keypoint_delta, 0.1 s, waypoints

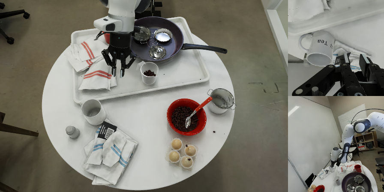R -96 599 406, -13 85 -51, 98 4 -18, 22. Camera 769, 1 89 46, 100 -1 0

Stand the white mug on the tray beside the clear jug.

R465515441504496489514496493
